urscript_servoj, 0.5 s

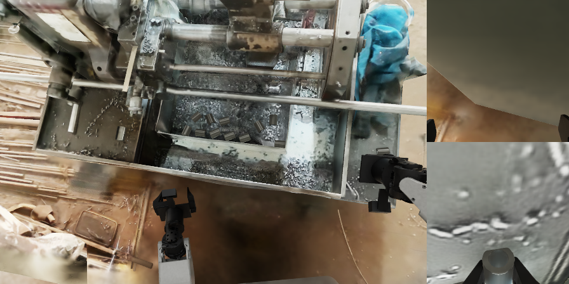R joints -72 -67 87 107 38 28 59, 587 -295 -16, 31 6 -95, 20 97 13, 20. L joints -5 8 0 -97 -1 41 -1, 603 295 -204, 78 11 -61, 1 -99 -16, 89. Torso joints -450. Base. Camera 496 -52 882, 23 17 -96, -12 -97 -20
servoj([-1.2642, -1.1621, 1.5258, 1.8620, 0.6570, 0.4961, 1.0249]) # right
rq_move(199) # right
servoj([-0.0854, 0.1434, 0.0083, -1.6994, -0.0143, 0.7179, -0.0132]) # left
rq_move(2) # left
set_torso([-0.450])
set_base([0.000, 0.000, 0.0000])

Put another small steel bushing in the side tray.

servoj([-1.2314, -1.1589, 1.4886, 1.8574, 0.6677, 0.4958, 1.0246]) # right
rq_move(233) # right
set_base([0.000, 0.000, -0.0005])
